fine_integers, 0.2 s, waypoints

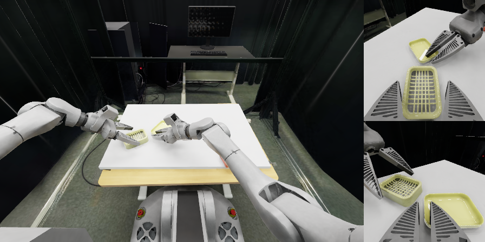R 439 167 23, 43 72 -54, 85 -53 -3, 27. L 413 274 42, 33 -60 -73, -87 -49 1, 113. Base. Camera -112 26 604, 75 0 -66, 0 -100 0
43924,16694,2275,-21008,-11470,-11321,2660,41279,27377,4210,22616,-13212,8828,11283,0,0,0

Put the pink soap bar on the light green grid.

43719,16393,4417,-20978,-11481,-11384,2800,41843,26522,2625,22656,-13174,8781,11277,-9,-13,3
